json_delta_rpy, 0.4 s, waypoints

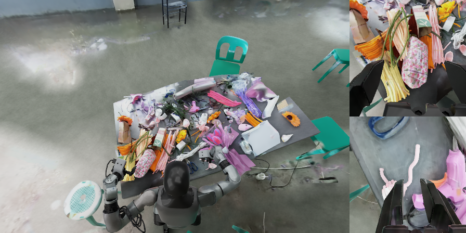R 275 -199 63, -2 19 -98, 100 5 -1, 21. L 152 288 256, 75 -27 -61, -32 -95 3, 82. Camera -109 14 1199, 54 3 -84, 6 -100 0

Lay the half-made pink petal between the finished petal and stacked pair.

{"right": {"position": {"x": 0.2, "y": -1.1, "z": -40.8}, "rotation": {"roll": -1.2, "pitch": 0.2, "yaw": 0.3}, "grip": 0.24}}
